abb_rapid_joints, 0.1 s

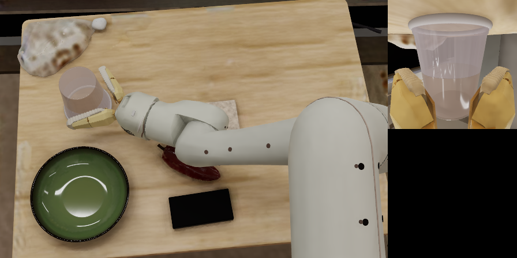R joints -2 69 47 85 -56 -30 -2, 653 211 73, 48 86 -17, -87 49 1, 124. Camera 159 15 1083, 37 -2 -93, -6 -100 0
MoveAbsJ [-1.6,69.3,47.4,84.8,-56.5,-29.9,-1.6], vmax, fine, tool0;
g_MoveTo 123.5;

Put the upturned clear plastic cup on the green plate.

MoveAbsJ [-1.2,69.6,47.3,84.3,-56.4,-29.8,-1.6], vmax, fine, tool0;
g_MoveTo 114.2;
